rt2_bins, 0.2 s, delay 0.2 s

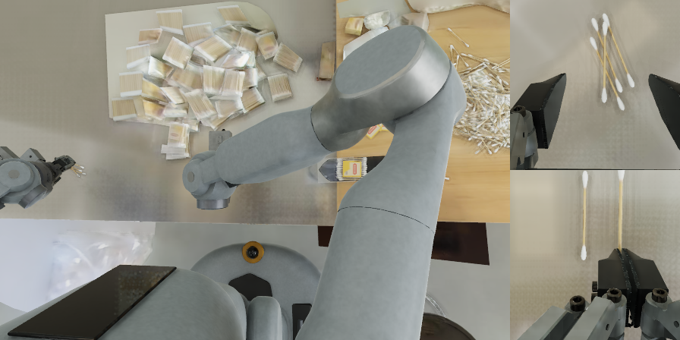R 341 -13 -5, 22 0 -98, 1 -100 0, 4. L 351 522 3, 30 34 -89, 75 -66 0, 61. Camera 156 -196 850, 22 17 -96, 4 -99 -17

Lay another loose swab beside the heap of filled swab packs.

0 128 132 122 128 128 126 253 126 126 120 126 131 128 224
